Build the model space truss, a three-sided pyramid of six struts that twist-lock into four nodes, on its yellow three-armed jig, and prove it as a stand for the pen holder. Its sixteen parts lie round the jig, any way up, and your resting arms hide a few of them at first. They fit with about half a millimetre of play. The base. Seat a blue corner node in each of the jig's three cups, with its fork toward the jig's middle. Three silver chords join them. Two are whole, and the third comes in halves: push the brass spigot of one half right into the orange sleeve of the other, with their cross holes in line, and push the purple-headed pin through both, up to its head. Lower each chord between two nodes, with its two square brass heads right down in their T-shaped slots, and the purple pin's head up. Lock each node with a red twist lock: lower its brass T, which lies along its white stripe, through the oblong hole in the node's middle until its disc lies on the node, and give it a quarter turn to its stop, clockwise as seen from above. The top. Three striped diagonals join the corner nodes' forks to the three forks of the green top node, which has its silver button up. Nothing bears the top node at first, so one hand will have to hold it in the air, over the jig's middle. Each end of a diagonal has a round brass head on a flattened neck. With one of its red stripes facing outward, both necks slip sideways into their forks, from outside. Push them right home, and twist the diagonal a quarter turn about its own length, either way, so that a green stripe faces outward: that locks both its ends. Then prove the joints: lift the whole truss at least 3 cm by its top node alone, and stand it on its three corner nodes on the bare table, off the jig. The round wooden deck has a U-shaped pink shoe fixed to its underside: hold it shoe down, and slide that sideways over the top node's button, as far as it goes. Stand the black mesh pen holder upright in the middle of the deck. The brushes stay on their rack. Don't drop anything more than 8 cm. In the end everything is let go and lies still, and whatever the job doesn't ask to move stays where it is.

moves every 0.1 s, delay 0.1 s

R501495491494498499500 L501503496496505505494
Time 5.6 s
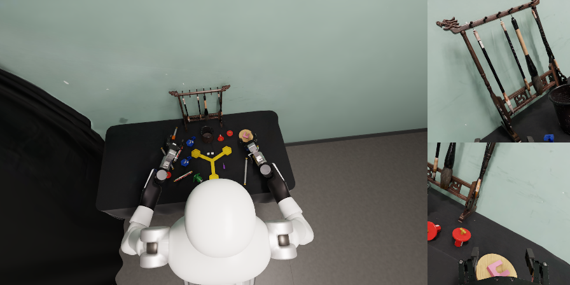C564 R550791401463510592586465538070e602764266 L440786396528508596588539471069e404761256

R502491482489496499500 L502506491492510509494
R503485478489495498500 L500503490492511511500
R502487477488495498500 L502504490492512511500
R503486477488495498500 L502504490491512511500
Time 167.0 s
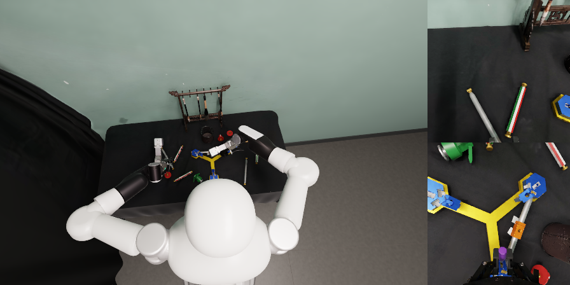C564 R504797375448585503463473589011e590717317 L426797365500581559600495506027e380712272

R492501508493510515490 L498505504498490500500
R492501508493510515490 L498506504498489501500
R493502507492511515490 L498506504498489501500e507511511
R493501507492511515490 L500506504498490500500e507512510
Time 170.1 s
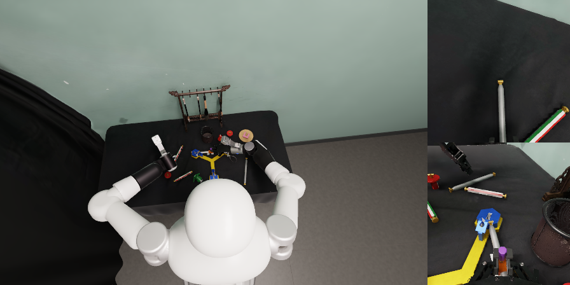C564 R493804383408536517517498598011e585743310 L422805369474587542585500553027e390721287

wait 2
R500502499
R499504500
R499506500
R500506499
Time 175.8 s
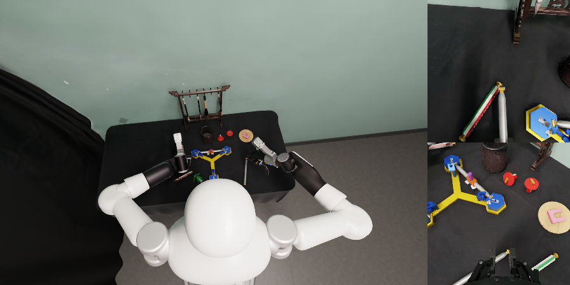C564 R553783365446569547566500575020e630714271 L453803370491587549598500518012e397725294

R507497499 L524495498500507500490
L531493496500509500490
L538492495501511500490
L524495497501508500490e508493509
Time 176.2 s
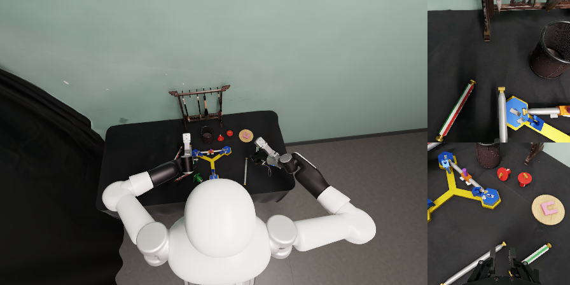C564 R555782365447570548567500574020e631713269 L465802369497587550600500506012e401725298

L524496497500508500490e508492510
L530494498500509500490
L538493496500511499490
L523496498500507500490
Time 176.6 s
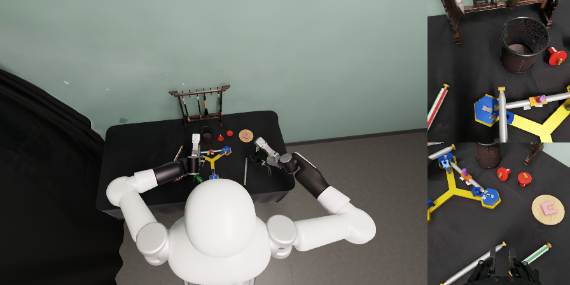C564 R555782365447570548567500574020e631713269 L478800367505587549600500491012e406724302

L523498498501507500490
L530499497501509500490
L537499495500511500490
L523498498500507500490
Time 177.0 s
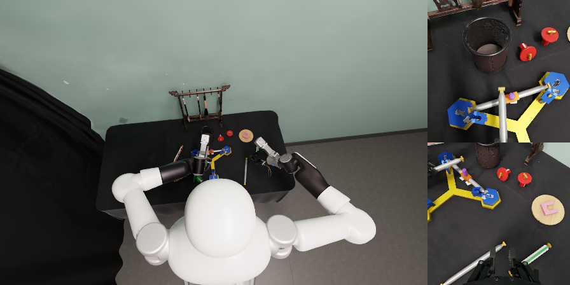C564 R555782365447570548567500574020e631713269 L488800366510587549598500480012e411724305

L523501498501507500490
L528505498501509500490
L531506495500509499490
L522505497500507500490
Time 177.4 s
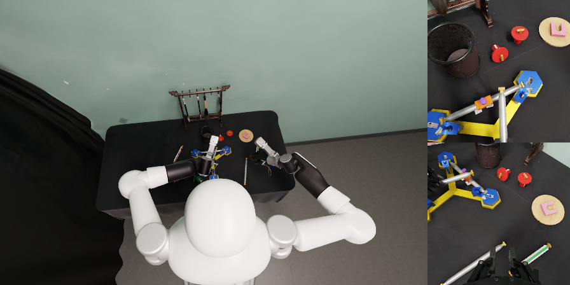C564 R555782365447570548567500574020e631713269 L499802365516586548595500469012e416725308

L516507497500505500490
L513508498500504500490
L510509498500503500490
L508507499500502500490
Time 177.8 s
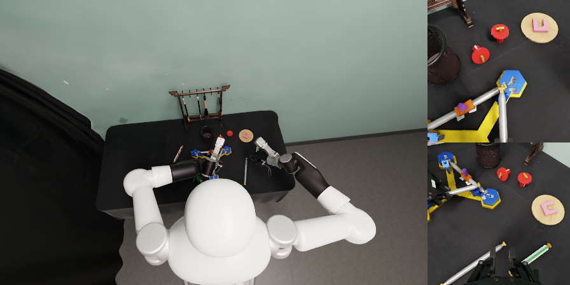C564 R555782365447570548567500574020e631713269 L505805365519586547593500462012e421726310

L507507498
L506508497499502500490
L506510495499503500490
L505512493498502501490
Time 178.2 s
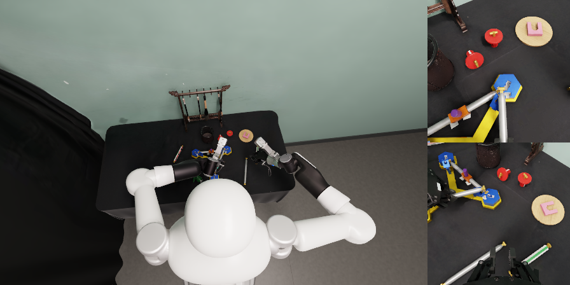C564 R555782365447570548567500574020e631713269 L507805366520585548592500461012e422727310

L500500500500500500490
L500500500500500500490
L496498501
L497498501
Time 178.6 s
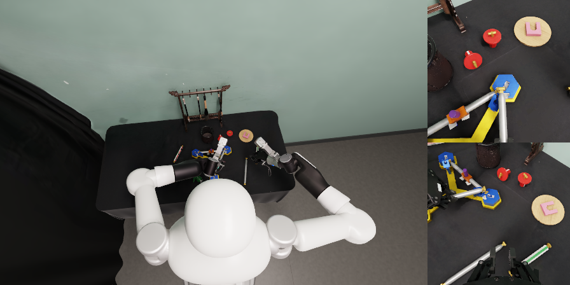C564 R555782365447570548567500574020e631713269 L508805366521585548592500460012e422727310

L497498500
hold
hold
hold
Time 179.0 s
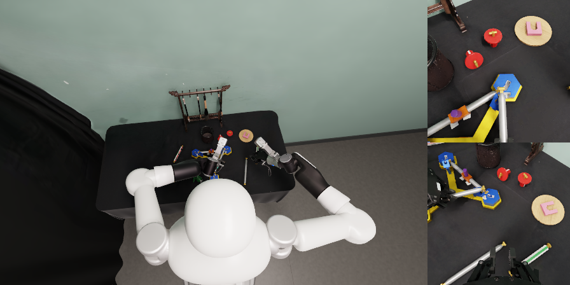C564 R555782365447570548567500574020e631713269 L507804366520585548592500461012e422726310

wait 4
L502498499499500499490
L504496497498501498490
L505497497497501497490
L505500497497501497490
L503504499
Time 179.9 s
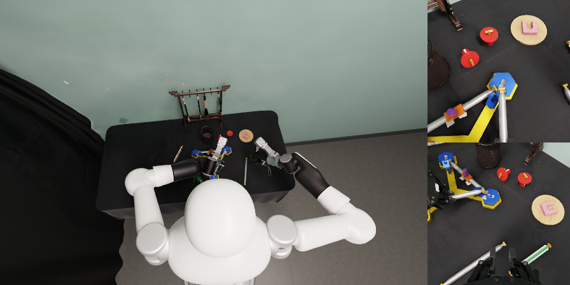C564 R555782365447570548567500574020e631713269 L509804364524586544591496459012e421726310

L500507501
L500508501
L500508500
L500509499
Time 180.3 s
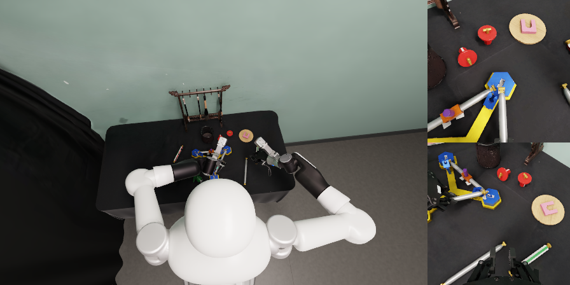C564 R555782365447570548567500574020e631713269 L509806364525586544591495459012e422727310

L499509500
L500506500
L500503500
hold
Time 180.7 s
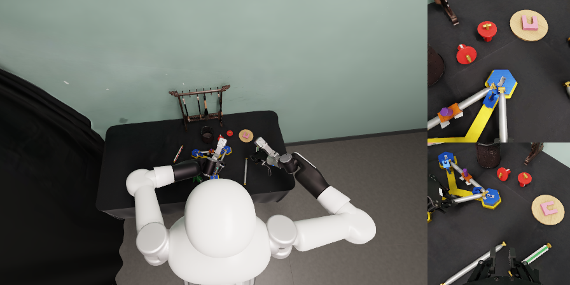C564 R555782365447570548567500574020e631713269 L509808364524586544591495459012e422728310

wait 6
L501500500501500499490
L501502500
L500505498
L500505499
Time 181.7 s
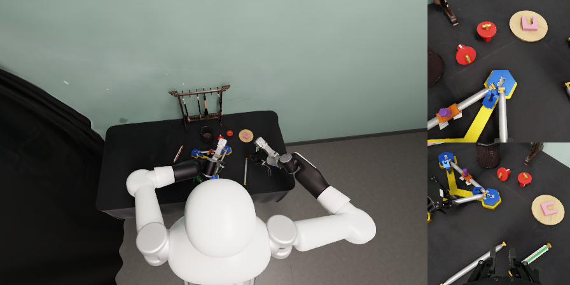C564 R555782365447570548567500574020e631713269 L509809364525586545591495459012e422728309

L499505500
L500504500
L500504500
L500503500
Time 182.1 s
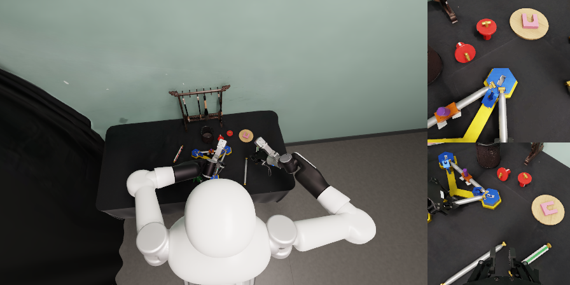C564 R555782365447570548567500574020e631713269 L509811364525586545591495459012e422729309

hold
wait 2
L499502500
L498503500
L498504500
